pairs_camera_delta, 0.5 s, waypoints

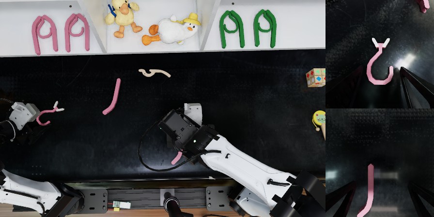R 83 76 853, 3 -8 100, 100 -2 -3, 92. L -393 34 890, 54 -27 80, 65 73 -20, 68. Camera 891, 1 -24 -97

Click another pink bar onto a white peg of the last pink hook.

R: position x=-9 y=+0 z=-5 rotation rx=+0.3 ry=-2.5 rz=+0.9 grip=+1 | L: position x=+0 y=+0 z=+0 rotation rx=+0.0 ry=-0.1 rz=+0.1
